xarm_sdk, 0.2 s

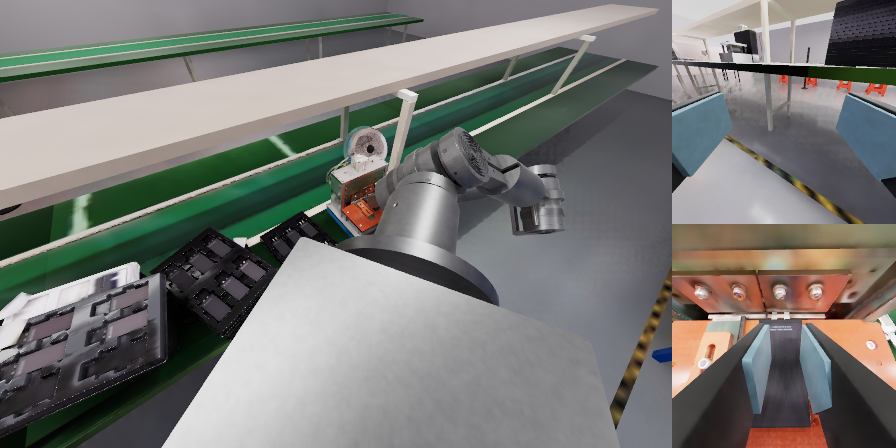R 160 -758 140, 59 -38 -71, -55 -83 -1, 22. L 330 399 -23, 100 0 -2, 0 -100 1, 82. Base. Head -67 50. Camera 38 -57 784, 24 -60 -76, -92 -39 1
right.set_servo_cartesian([160.2, -757.7, 140.3, -179.6, -44.6, -33.7])
right.set_gripper_position(224)
left.set_servo_cartesian([330.4, 399.2, -23.5, 151.2, -88.6, 28.7])
left.set_gripper_position(850)
base.move(0.0, 0.0, 0.0)
head.move(-66.9, 50.2)

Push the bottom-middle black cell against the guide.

right.set_servo_cartesian([160.1, -757.9, 139.0, -179.6, -44.6, -33.7])
right.set_gripper_position(205)
left.set_servo_cartesian([330.4, 399.0, -23.2, 151.2, -88.6, 28.7])
base.move(-0.1, -0.1, 0.0)
head.move(-66.7, 50.2)
